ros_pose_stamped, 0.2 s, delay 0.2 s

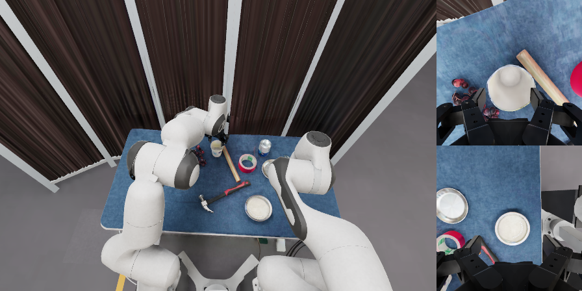R 326 -251 302, 0 0 -100, -100 2 0, 85. L 644 66 115, 0 0 -100, -30 -96 0, 61. Camera -94 16 1158, 57 3 -82, 9 -100 3
right_pose: {position: {x: 0.3264, y: -0.2507, z: 0.3021}, orientation: {x: -0.699, y: 0.715, z: -0.001, w: 0.001}}
right_gripper: {position: 0.0849}
left_pose: {position: {x: 0.6440, y: 0.0663, z: 0.1151}, orientation: {x: -0.989, y: 0.149, z: -0.002, w: 0.002}}
left_gripper: {position: 0.0610}

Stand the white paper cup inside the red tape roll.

left_pose: {position: {x: 0.6442, y: 0.0656, z: 0.1045}, orientation: {x: -0.989, y: 0.149, z: 0.000, w: 0.002}}
left_gripper: {position: 0.0850}
